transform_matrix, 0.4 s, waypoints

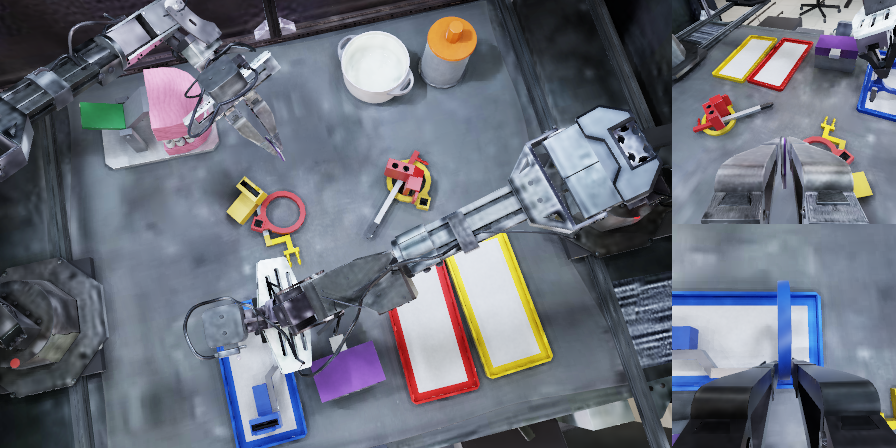R -81 119 77, 3 47 -88, 100 1 4, 7. L 156 42 155, -73 -43 -53, -45 89 -11, 2. Camera -159 20 887, 24 -5 -97, -23 -97 -1
right matrix: -0.027 0.999 0.035 -0.081 0.884 0.008 0.467 0.119 0.466 0.044 -0.884 0.077; gripper: 0.007
left matrix: -0.516 -0.448 -0.730 0.156 -0.156 0.887 -0.434 0.042 0.842 -0.110 -0.528 0.155; gripper: 0.002

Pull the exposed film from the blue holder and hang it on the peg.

right matrix: -0.024 1.000 0.016 -0.090 0.873 0.013 0.488 0.123 0.487 0.026 -0.873 0.086; gripper: 0.000
left matrix: -0.513 -0.449 -0.732 0.156 -0.160 0.887 -0.433 0.042 0.843 -0.105 -0.527 0.155; gripper: 0.000
